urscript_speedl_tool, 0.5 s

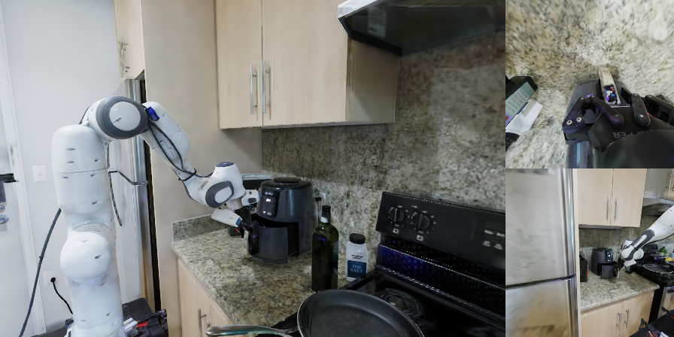R -23 427 997, 23 94 25, -73 0 68, 60. Camera 552, 0 13 99, 100 2 0

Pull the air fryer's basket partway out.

speedl(in_tool([0.000, 0.001, 0.000, 0.00, 0.00, 0.00]), a=5)
rq_move(79)
